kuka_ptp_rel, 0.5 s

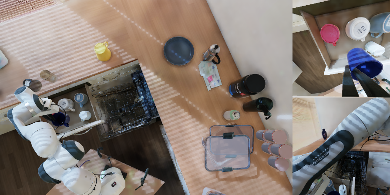R joints 62 41 3 -83 8 96 75, 212 551 -24, -38 -32 -87, 54 -84 7, 6. Camera 450 -66 1333, 12 5 -99, 38 -92 0

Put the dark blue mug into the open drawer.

PTP_REL {A1 -0.01, A2 4.44, A3 -0.16, A4 -0.64, A5 -0.07, A6 5.00, A7 -0.92}
GRIP(0.0)
